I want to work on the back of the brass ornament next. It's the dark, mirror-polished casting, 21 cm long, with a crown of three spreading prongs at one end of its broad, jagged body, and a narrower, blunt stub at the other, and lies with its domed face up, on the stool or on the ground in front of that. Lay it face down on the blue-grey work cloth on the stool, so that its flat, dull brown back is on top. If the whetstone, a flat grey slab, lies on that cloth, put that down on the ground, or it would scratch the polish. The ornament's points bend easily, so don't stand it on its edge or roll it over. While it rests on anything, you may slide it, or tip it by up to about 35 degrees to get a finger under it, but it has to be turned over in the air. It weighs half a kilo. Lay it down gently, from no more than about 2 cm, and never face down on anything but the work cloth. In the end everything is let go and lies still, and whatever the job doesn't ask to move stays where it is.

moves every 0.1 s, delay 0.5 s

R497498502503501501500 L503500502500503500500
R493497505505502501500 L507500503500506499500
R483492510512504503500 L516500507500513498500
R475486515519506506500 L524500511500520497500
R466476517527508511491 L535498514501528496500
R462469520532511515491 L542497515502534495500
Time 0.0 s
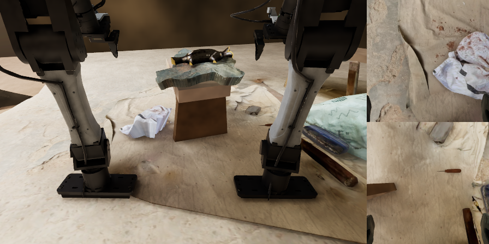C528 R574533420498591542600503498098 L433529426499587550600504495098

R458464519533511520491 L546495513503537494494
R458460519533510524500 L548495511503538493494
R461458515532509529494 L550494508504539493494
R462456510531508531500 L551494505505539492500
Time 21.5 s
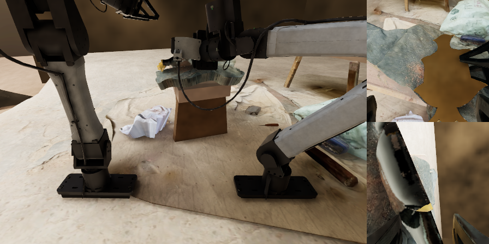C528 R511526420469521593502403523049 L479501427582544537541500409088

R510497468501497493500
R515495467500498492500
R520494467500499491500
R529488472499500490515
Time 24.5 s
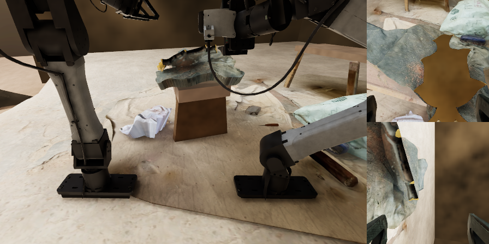C528 R525511399467524591491403523073 L479501427582544537541500409088

R492510521497500498494
R493503516
R493500510
R494499506
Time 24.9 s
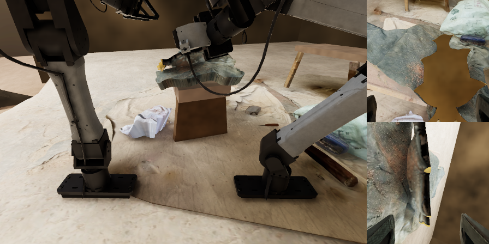C528 R513520404475541587469411533059 L479501427582544537541500409088

R496497504
R498497503
R499498503
R499498503
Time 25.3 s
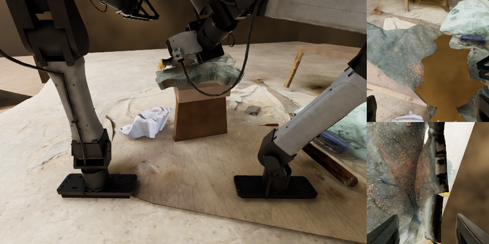C528 R510525410478547586465415538053 L479501427582544537541500409088

R499499503
R500499502
hold
hold
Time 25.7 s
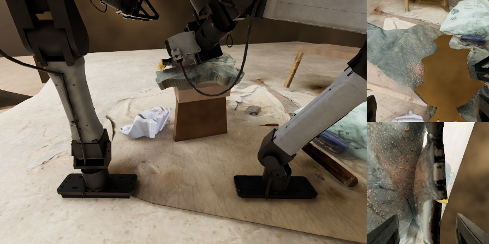C528 R509525411477547585465414538053 L479501427582544537541500409088

hold
hold
R499502504
R498504508
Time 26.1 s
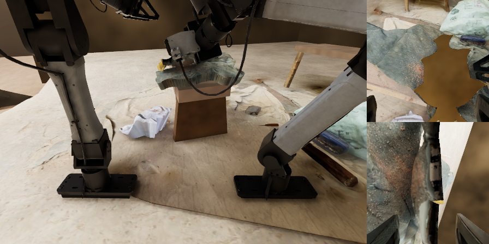C528 R509525412477546586466414537053 L479501427582544537541500409088

R495508515500500500494
R492510521500499500494
R490509521
R489506518
R490502512501497501500
R492500508501498501500
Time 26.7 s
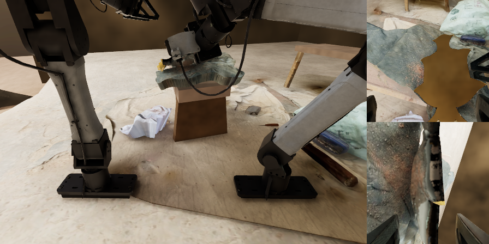C528 R509525413477546586466414537053 L479501427582544537541500409088

R495499504
R496500502
R498499501501499501460
R499500501501499501460
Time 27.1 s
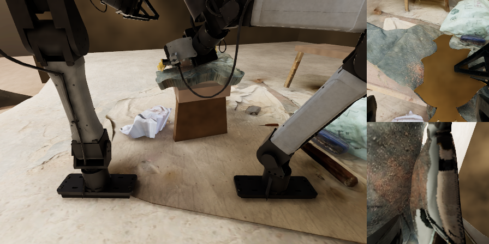C528 R508530420479548585465415539047 L479501427582544537541500409088

R499498501501500501472
R499498500501500500472
R500498500501500500472
R500497500
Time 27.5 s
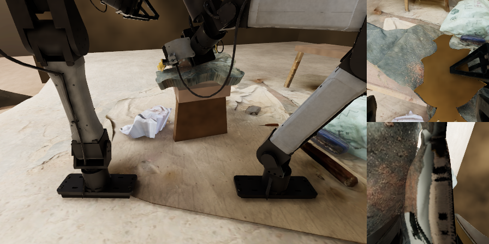C528 R507530421477547585465414538038 L479501427582544537541500409088

R500497500
R500495500502501501490
R500492501502502502490
R503486501504505505490
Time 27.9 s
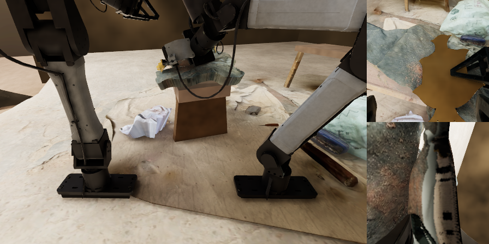C528 R506530421477547585466414538029 L479501427582544537541500409088

R506479501507507508490
R518477500510510511490
R529475500512513515490
R541475498514516518490
R550475497515518519490
R548480499515518519490
R544485501513518517490
R533493504510516513490
R525499505507514510490
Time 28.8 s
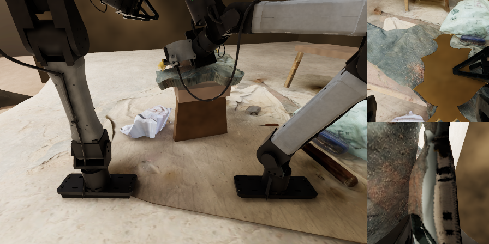C528 R509530420477542588470411535029 L479501427582544537541500409088

R519502505504512507490
R518505505502511505490
R518506506501511503490
R517507505500511502490
